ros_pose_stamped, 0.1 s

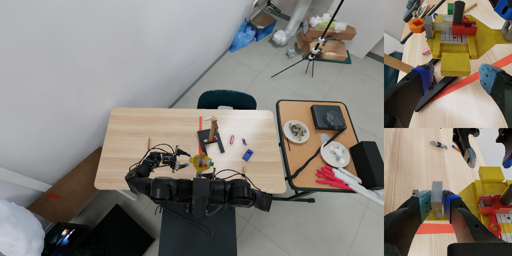R 151 2 105, 36 90 -24, 75 -13 65, 11. L 237 64 144, 7 -96 -28, -75 13 -65, 50. Camera -160 24 1328, 46 2 -89, 4 -100 0
right_pose: {position: {x: 0.1514, y: 0.0019, z: 0.1045}, orientation: {x: -0.452, y: -0.644, z: -0.601, w: 0.140}}
right_gripper: {position: 0.0109}
left_pose: {position: {x: 0.2366, y: 0.0640, z: 0.1436}, orientation: {x: 0.351, y: -0.718, z: 0.559, w: 0.221}}
left_gripper: {position: 0.0505}

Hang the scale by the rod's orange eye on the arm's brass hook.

right_pose: {position: {x: 0.1514, y: 0.0019, z: 0.1045}, orientation: {x: -0.452, y: -0.644, z: -0.600, w: 0.140}}
right_gripper: {position: 0.0000}
left_pose: {position: {x: 0.2373, y: 0.0595, z: 0.1426}, orientation: {x: 0.350, y: -0.720, z: 0.558, w: 0.220}}
left_gripper: {position: 0.0492}
